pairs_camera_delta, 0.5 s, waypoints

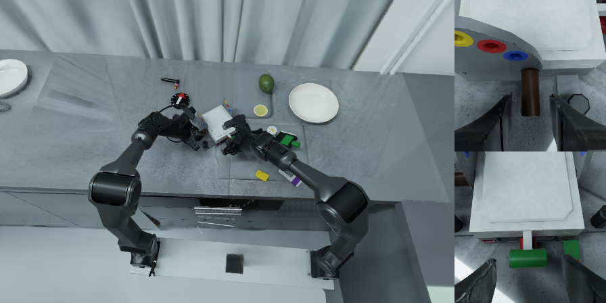R 26 -40 946, -35 -11 93, 83 -49 26, 53. L -107 -64 968, 51 8 86, 55 74 -40, 28. Camera 873, 1 -47 -88

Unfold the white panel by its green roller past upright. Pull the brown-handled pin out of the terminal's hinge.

R: position x=-3 y=+0 z=+9 rotation rx=-0.1 ry=+0.2 rz=-0.5 grip=-40 | L: position x=+4 y=-4 z=+3 rotation rx=+1.3 ry=+0.5 rz=-0.3 grip=-28
